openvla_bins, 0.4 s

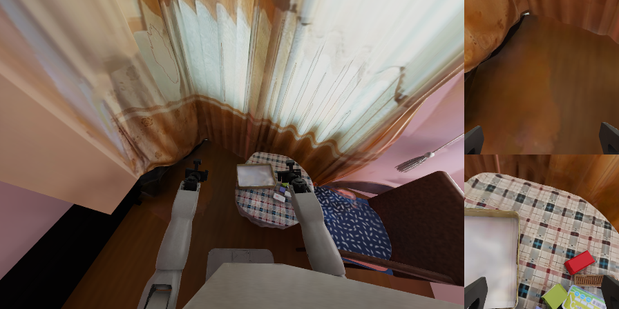R 351 113 847, 9 -24 97, 99 -11 -12, 89. L -221 109 856, -6 -21 98, 98 15 9, 89. Base. Camera 966, 0 -60 -80

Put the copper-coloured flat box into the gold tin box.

128 128 128 128 128 128 253 128 128 128 128 128 128 254 144 130 131
